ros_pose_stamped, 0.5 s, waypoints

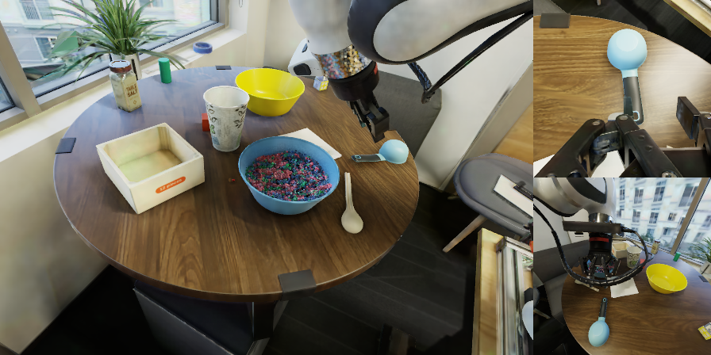R 477 -17 98, -37 -46 -81, -74 67 -4, 45. Camera 421 514 392, 33 -66 -67, -85 -52 10
pose: {position: {x: 0.4774, y: -0.0172, z: 0.0980}, orientation: {x: 0.380, y: -0.872, z: 0.142, w: 0.274}}
gripper: {position: 0.0454}

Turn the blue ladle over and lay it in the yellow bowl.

pose: {position: {x: 0.4899, y: -0.0228, z: 0.0839}, orientation: {x: 0.413, y: -0.844, z: 0.148, w: 0.308}}
gripper: {position: 0.0452}
